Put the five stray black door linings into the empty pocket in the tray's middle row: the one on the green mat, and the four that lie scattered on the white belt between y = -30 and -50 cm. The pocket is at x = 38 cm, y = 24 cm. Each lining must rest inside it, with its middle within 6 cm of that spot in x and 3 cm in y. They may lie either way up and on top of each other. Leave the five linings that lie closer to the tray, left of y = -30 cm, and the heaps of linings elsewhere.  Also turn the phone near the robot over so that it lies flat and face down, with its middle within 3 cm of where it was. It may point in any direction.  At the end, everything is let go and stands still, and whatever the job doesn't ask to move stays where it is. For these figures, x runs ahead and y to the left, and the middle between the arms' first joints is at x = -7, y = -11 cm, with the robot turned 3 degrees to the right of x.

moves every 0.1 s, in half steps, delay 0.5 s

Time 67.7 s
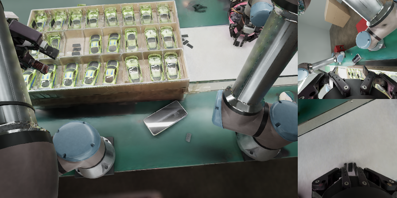C561 R605697433500600500407500537027 L445607332577562485439579512087

R500506500
R500504500
R500502500500500500493
R500500500500500500493
R500500500500500500486
R500500500500500500486
R502500500500500500483
R502500500500500500486
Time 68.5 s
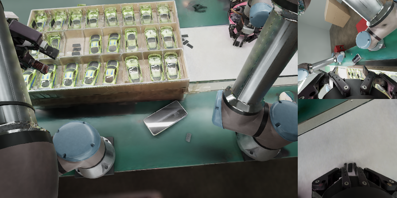C561 R605698433500600500407500537027 L445607332577562485439579512087

R502500500500500500490
R500500500500500500492
R500496500500500500492
R500494500500500500492
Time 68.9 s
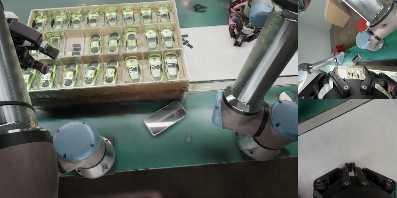C561 R605698433500600500407500537019 L445607332577562485439579512087

R497474493
R494454487
R488412486500490500490
R482378487500480500490
R475356490500472500490
R473344491500466500490
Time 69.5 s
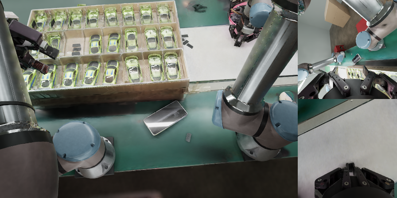C561 R605698433500600500407500537015 L445607332577562485439579512087

R475364494500470500490
R481386495500474500490
R487422496500482500490
R492452499500490500490
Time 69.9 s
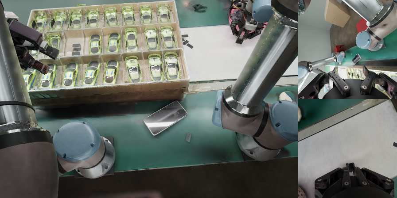C561 R604690431500600500406500534015 L445607332577562485439579512087

R494472499
R498486500
R498492500
R498494500
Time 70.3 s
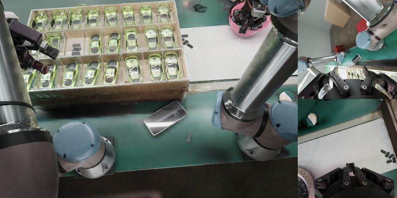C561 R601674430500600500402500522015 L445607332577562485439579512087

hold
hold
hold
hold
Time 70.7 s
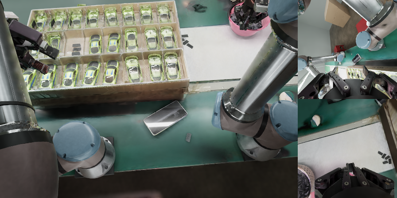C561 R601669430500600499402500519015 L445607332577562485439579512087

hold
hold
R495500507500496500490
R474492524500486500490
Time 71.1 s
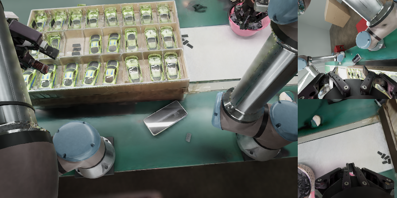C561 R600669430500600500402500519015 L445607332577562485439579512087

R436482552500472500490
R389472580500452500490
R334462605500434500490
R274454621500416500490
R307464596500430500490
R258462594500420500490
R206462583500408500490
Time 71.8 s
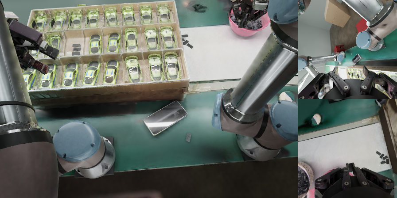C561 R597667433500600500401500514015 L445607332577562485439579512087

R254470561500424500490
R194472544500410500490
R269482523500434500490
R205482502500418500490
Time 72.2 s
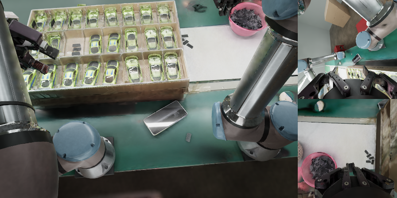C561 R576662446500600500401500484015 L445607332577562485439579512087

R272488493498438500490
R204488465498422500490
R271494464498440500490
R208496429500424500490
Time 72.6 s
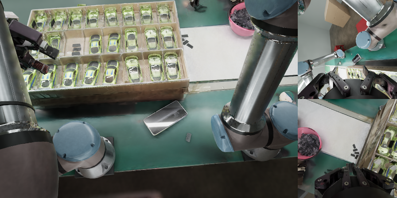C561 R544658454500600500412500452015 L445607332577562485439579512087

R275498437500440500490
R220500397500426500490
R286502412500442500490
R242506372500430500490
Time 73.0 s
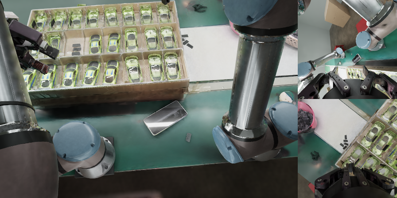C561 R512656454500600500430500428015 L445607332577562485439579512087

R307506396500448500490
R275510360500438500490
R333510388498452500490
R311512358498446498490
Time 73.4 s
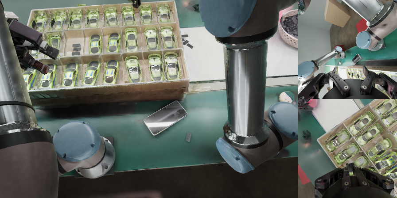C561 R482655446500600500453500412015 L445607332577562485439579512087

R312514342498444498490
R323516339500446500490
R356514361500454500490
R403512402500468500490
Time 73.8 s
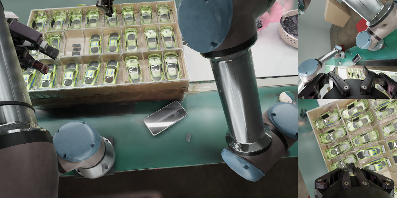C561 R455655433500600500476500403015 L445607332577562485439579512087

R443508441500480500490
R471506469500490500490
R486506485
R495504493
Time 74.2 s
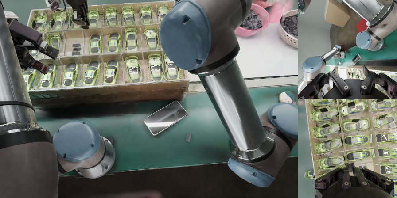C561 R433657415500600500498500400015 L445607332577562485439579512087

R498504498
hold
hold
hold
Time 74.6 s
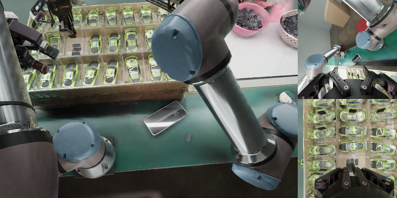C561 R424657406500600500509500400015 L445607332577562485439579512087

R500526502
R500572502
R500596500
R502586500
R502562500
R502536498
R502518500
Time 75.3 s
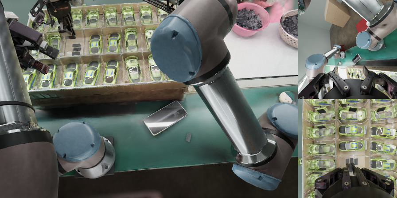C561 R423658406500600500509500400015 L445607332577562485439579512087

R502510500
R502506500
hold
hold
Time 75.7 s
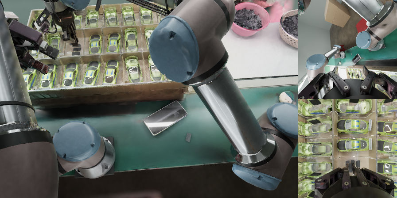C561 R423668406500600500509500400015 L445607332577562485439579512087

hold
hold
hold
R500498500500500500514
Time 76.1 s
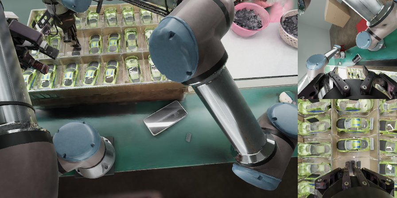C561 R423670406500600500509500400015 L445607332577562485439579512087

R500498500500500500512
R500496500500500500512
R500494500500500500512
R500474500500500500511
R498454500
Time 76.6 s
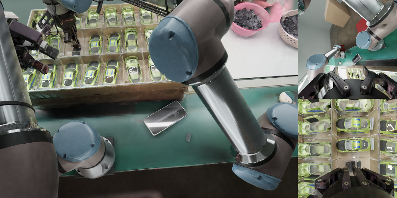C561 R423670406500600500509500400015 L445607332577562485439579512087

R500418498
R503386496
R524380480500506500500
R545382465500510500500
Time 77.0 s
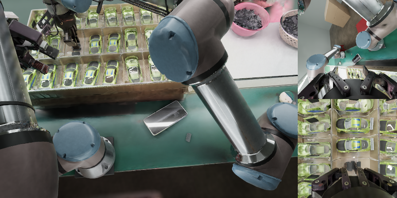C561 R423670406500600500509500400028 L445607332577562485439579512087

R550406460500512500500
R550428460500512500500
R536454470500508500500
R524472480
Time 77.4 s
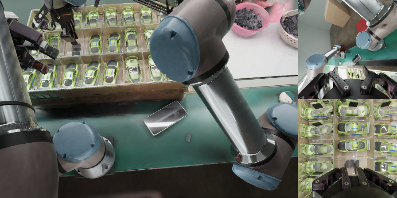C561 R424663406500600500509500400027 L445607332577562485439579512087

R512484488
R505492493
R503496496
R501498496
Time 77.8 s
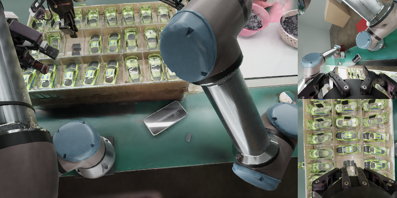C561 R429651402500600500505500400027 L445607332577562485439579512087

hold
hold
hold
R503496496500502500500
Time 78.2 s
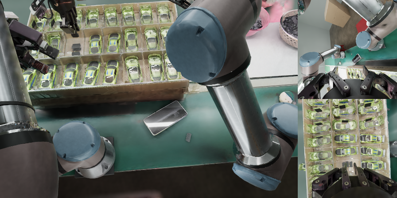C561 R431648400500600500503500400027 L445607332577562485439579512087

R516486489500508500500
R535470472500514500500
R561452450500524500500
R588436426500534500500
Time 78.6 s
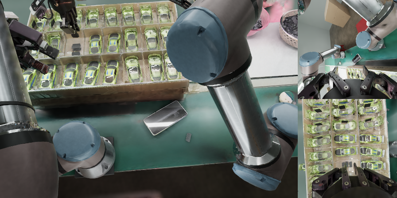C561 R431648400500600500503500400027 L445607332577562485439579512087

R616424402500544500500
R645420379500552500500
R673422359500560500500
R698432339500566500500
R660452373500552500500
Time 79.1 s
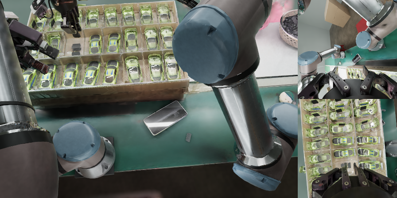C561 R435645396500600500498500400027 L445607332577562485439579512087

R674466362500554500500
R690484352500558500500
R716502332500566500500
R673508366500554500500
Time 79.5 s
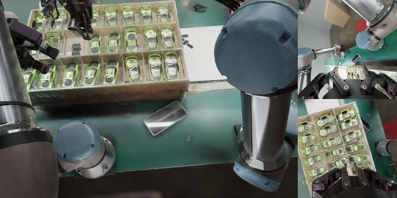C561 R451635383500600500478500403027 L445607332577562485439579512087

R685528357500556500500
R692550355500558500500
R705572345500564500500
R663564378500550500500
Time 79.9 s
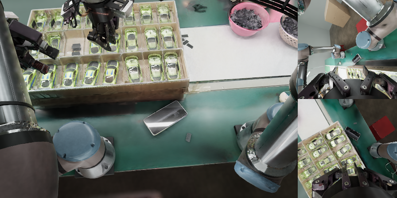C561 R472630366500600500455500411027 L445607332577562485439579512087

R663580378500552500500
R658592383500550500500
R658604383500552500500
R651612390500550500500
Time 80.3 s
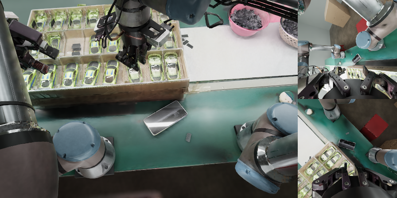C561 R496632348500600500435500424027 L445607332577562485439579512087

R632608403500546500500
R607596423500538500500
R577574444500528500500
R549550466500518500500
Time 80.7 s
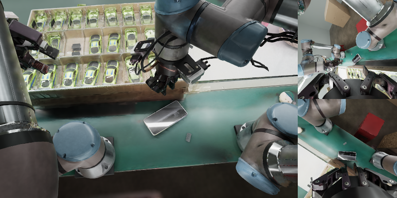C561 R516641332500600500419500441027 L445607332577562485439579512087

R528528480500510500500
R514514490
R505506497
hold
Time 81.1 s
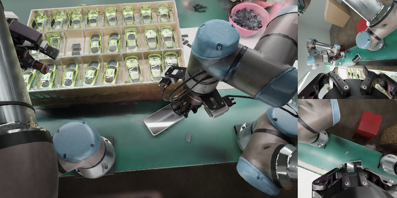C561 R533653320500600500410500457027 L445607332577562485439579512087

hold
hold
hold
R498510502500506500500
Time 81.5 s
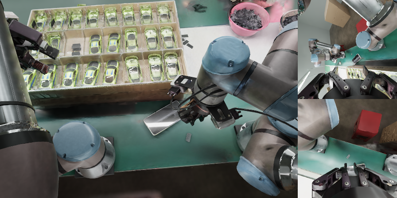C561 R537658317500600500407500463027 L445607332577562485439579512087

R493532505500518500500
R488566510500534500500
R485604514500554500500
R488636512500570500500
R495658507500584500500
R506664501500590500500
R516656493500588500500
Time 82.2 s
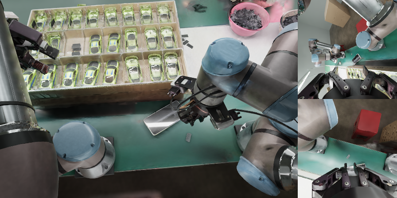C561 R537660317500600500406500465027 L445607332577562485439579512087

R522634488500578500500
R522602488500560500500
R518566491500540500500
R511538494500524500500
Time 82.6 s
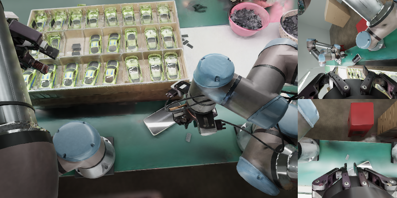C561 R535674319500600500400500491027 L445607332577562485439579512087

R507520497500512500500
R502508498500506500500
R502504500
hold
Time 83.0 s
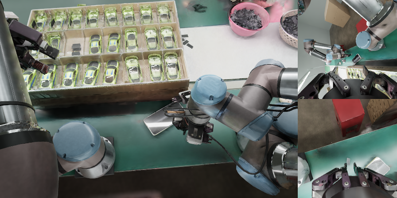C561 R537691318500600500403500524027 L445607332577562485439579512087

hold
hold
hold
R500502500
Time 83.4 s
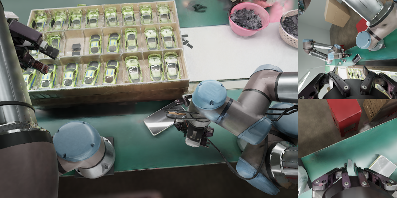C561 R538694317500600500405500531027 L445607332577562485439579512087

R498504500
R498504500500498500500
R500506500
R500508498500496500500
R500508498
R500506498
R500506498
R500506498500496500500
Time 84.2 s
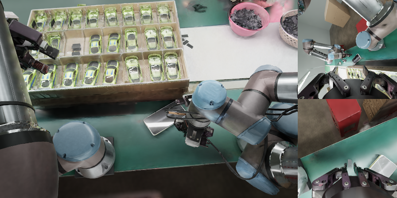C561 R538695317500600500405500531027 L445607332577562485439579512087

R500508498
R500508498
R500508498498496500500
R500508498498496500500
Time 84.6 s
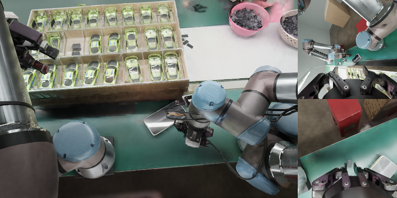C561 R538696317500600500405500530027 L445607332577562485439579512087

R500508498500494500500
R500508500
R500508500
R500506500500496500500
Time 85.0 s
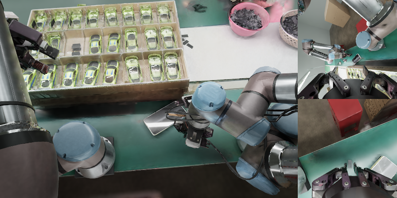C561 R539697317500600500404500529027 L445607332577562485439579512087

R500506498
R500508498
R500508498
R500506498
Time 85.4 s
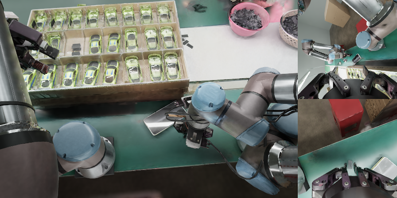C561 R539698317500600500404500527027 L445607332577562485439579512087

R500506500
R498506500
R498506500
R498504500
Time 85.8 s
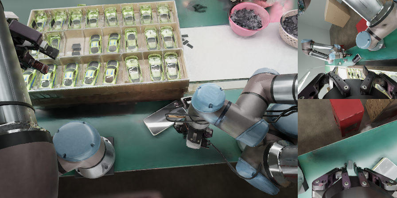C561 R539698317500600500403500526027 L445607332577562485439579512087

R500504500
hold
hold
hold
